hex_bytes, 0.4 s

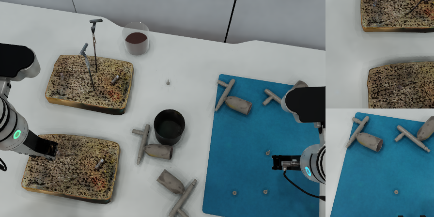R 230 671 210, 0 95 31, 100 0 -1, 25. L -214 637 216, 4 99 10, 98 -2 -18, 26. Camera 775, 0 90 43, 100 0 0

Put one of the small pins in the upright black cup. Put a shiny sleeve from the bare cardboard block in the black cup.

83D7F99178008008009EE84E7E0910800800800938
